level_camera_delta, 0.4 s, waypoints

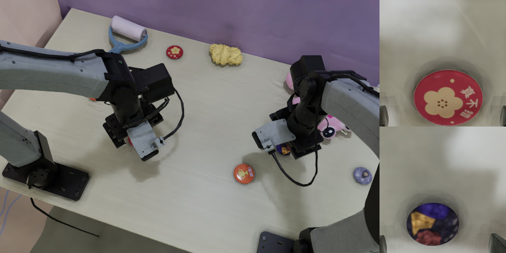R 253 670 289, 0 100 1, -39 -1 92, 72. L -116 682 313, 2 100 2, -82 3 -57, 78. Camera 711, 2 90 44, 100 -2 0

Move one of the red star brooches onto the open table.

R500501500500500500499 L498514498499499502499
